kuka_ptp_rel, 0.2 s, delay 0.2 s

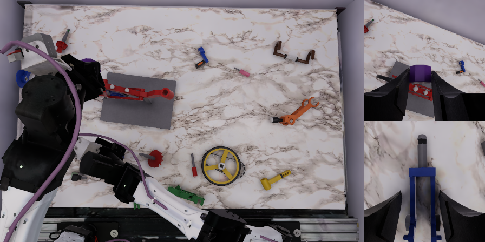R joints 65 139 112 -20 1 1, 259 244 28, 31 61 -73, 89 -46 -1, 56. L joints -17 94 100 -33 -18 -29, 467 202 321, 90 6 -43, 20 -93 29, 28. Camera 301 0 853, 8 -1 -100, 0 -100 1

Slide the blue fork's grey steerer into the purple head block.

R: PTP_REL {A1 0.00, A2 -0.14, A3 -0.24, A4 0.15, A5 -0.12, A6 0.04}
R: GRIP(16.3)
L: GRIP(0.0)
